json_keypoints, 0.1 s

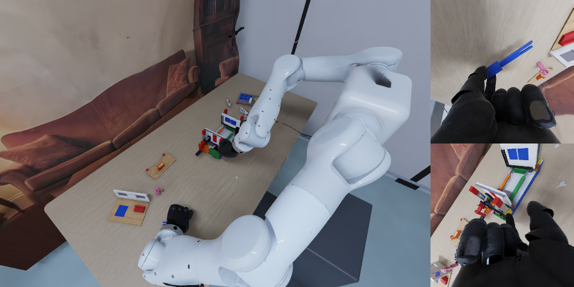R 380 59 139, 18 -78 -60, -58 -58 57, 44, tips 0 -123 193, 2 -174 196, -6 -136 119, 4 -135 105, 26 -135 103. L 331 442 46, -25 -26 -93, 64 -77 4, 12, tips 22 141 187, 22 165 183, -2 143 106, 14 142 90, 40 133 86. Camera 75 610 843, 39 -54 -75, -81 -59 0
{"right": {"points": [358.5, 152.3, 211.3, 398.4, 77.2, 120.8, 361.3, 40.4, 157.6], "thumb": [0.3, -123.3, 192.9], "index": [2.0, -174.5, 196.1], "middle": [-5.7, -135.9, 118.9], "ring": [4.1, -134.5, 105.0], "little": [25.6, -135.4, 102.9]}, "left": {"points": [361.0, 473.4, 157.6, 341.5, 429.7, 46.4, 320.7, 454.6, 45.0], "thumb": [22.2, 140.6, 186.9], "index": [21.6, 164.7, 183.4], "middle": [-1.5, 142.6, 105.8], "ring": [14.1, 142.3, 89.9], "little": [39.5, 133.2, 86.0]}}

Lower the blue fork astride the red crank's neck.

{"right": {"points": [360.1, 151.9, 212.8, 401.7, 77.0, 122.7, 363.8, 39.5, 159.9], "thumb": [0.8, -123.5, 192.7], "index": [2.2, -174.1, 196.0]}, "left": {"points": [375.4, 461.1, 167.6, 350.6, 412.4, 60.3, 337.3, 427.2, 58.6], "little": [39.4, 133.3, 85.9]}}
